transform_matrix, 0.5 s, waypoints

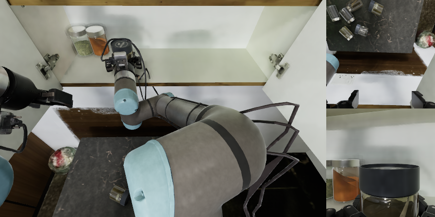R 698 157 752, 98 17 -2, 17 -98 -1, 85. L 375 299 785, 50 0 -87, -1 100 -1, 87. Camera 77 -2 1115, 65 -2 -76, -2 -100 1
right matrix: 0.026 0.172 0.985 0.698 -0.010 -0.985 0.173 0.157 1.000 -0.015 -0.024 0.752; gripper: 0.085
left matrix: -0.868 -0.007 0.497 0.375 -0.009 1.000 -0.002 0.299 -0.497 -0.006 -0.868 0.785; gripper: 0.087

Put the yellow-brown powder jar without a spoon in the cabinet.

right matrix: 0.024 0.170 0.985 0.692 -0.008 -0.985 0.171 0.157 1.000 -0.012 -0.023 0.752; gripper: 0.088
